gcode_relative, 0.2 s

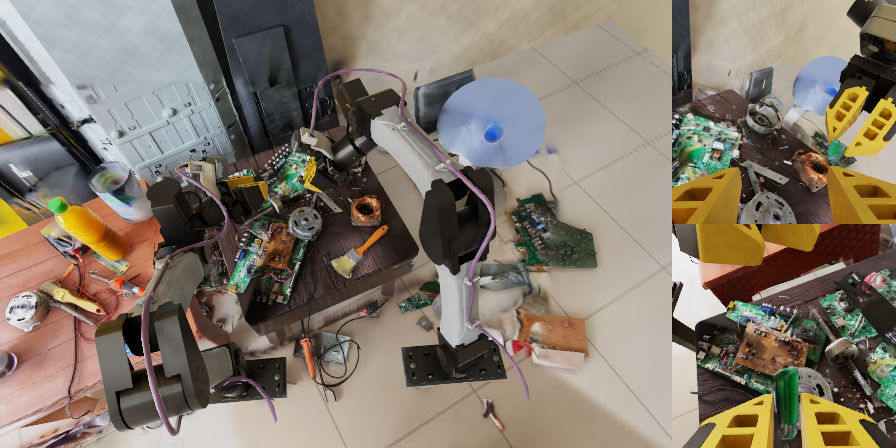R 360 46 191, -16 76 -63, 98 7 -17, 11. L 353 157 206, 67 -73 -15, -61 -65 45, 43. Camera -97 14 843, 47 -2 -88, -8 -100 -2

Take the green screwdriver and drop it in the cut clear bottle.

T1 G91 G1 X-1.3 Y1.8 Z3.0 A2.2 B-0.7 C1.5 S0.0
T2 G91 G1 X-4.9 Y-9.4 Z0.1 A1.3 B-2.8 C-2.4 S44.1
